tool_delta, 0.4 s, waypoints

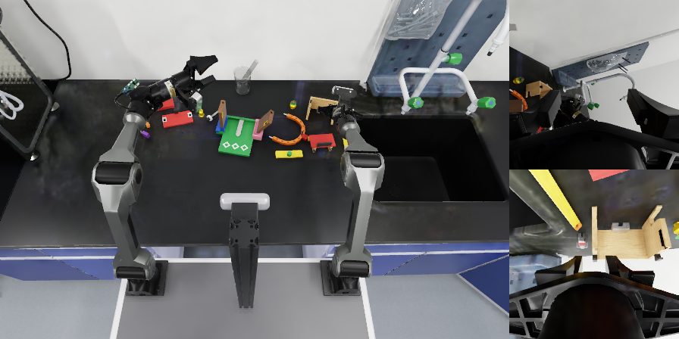R 340 936 810, 17 65 75, -97 -1 23, 31. L -117 669 730, 82 2 57, 18 -96 -22, 86. Camera 1038, 2 87 50, 100 -2 0

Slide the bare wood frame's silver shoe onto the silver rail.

R521500548500500500499 L500500500500500500500
